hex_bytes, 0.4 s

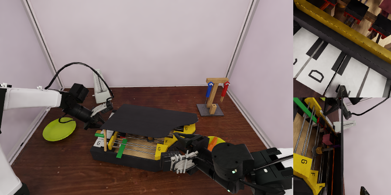R 92 417 302, -60 23 76, 7 -94 34, 43. L -194 547 480, 69 72 5, 26 -19 -95, 0. Camera 630, 0 62 78, 100 1 0

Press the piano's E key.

80080080080080080089A7BC7EB83F7FF8017FCFFF
